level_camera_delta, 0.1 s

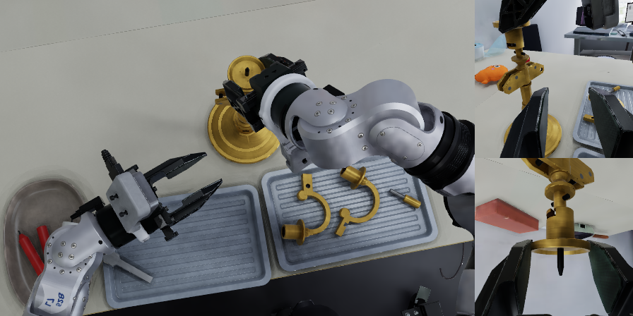R 11 615 241, -42 69 60, -82 0 -57, 44. L -37 661 139, 85 1 52, 52 0 -85, 32. Camera 822, 0 97 23, 100 0 0

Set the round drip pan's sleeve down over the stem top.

R500503500497500498487 L500500500500500500501
